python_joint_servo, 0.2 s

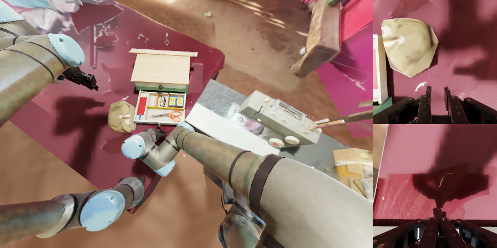R joints 139 -66 119 -157 -110 52, 339 158 30, 41 -3 -91, 8 100 0, 0. L joints 95 -76 95 -109 -90 12, 554 488 186, 0 0 -100, 10 99 0, 24. Camera 180 -2 680, 30 -3 -95, -3 -100 2
right.servo_j([2.427, -1.156, 2.070, -2.746, -1.917, 0.905])
right.gripper.move(0.000)
left.servo_j([1.667, -1.332, 1.662, -1.907, -1.576, 0.213])
left.gripper.move(0.024)

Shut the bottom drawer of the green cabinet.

right.servo_j([2.415, -1.150, 2.062, -2.748, -1.913, 0.891])
